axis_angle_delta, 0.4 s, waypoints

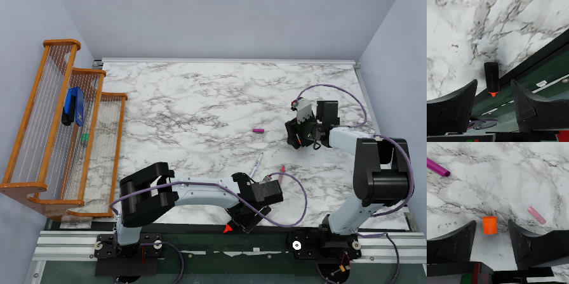R 375 -260 22, 56 33 -76, 53 -85 2, 64. L 78 -37 20, 12 -13 -98, -74 -67 0, 64. Camera -165 39 951, 49 0 -87, 0 -100 0

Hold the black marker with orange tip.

right position: -0.6 0.1 -1.4; rotation: 0.61 0.72 0.33 1.0; gripper: 6.3
left position: 0.1 0.4 -1.5; rotation: 0.22 -0.19 0.96 0.4; gripper: 6.4
